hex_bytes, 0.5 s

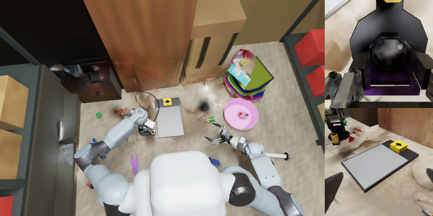R 280 1260 297, -79 35 50, 53 -1 85, 101. L -147 1375 333, -1 100 0, -44 -1 -90, 46. Camera 1493, -1 94 34, 100 1 0

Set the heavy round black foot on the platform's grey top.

800800800800800800000A8161A8258088098E8B00
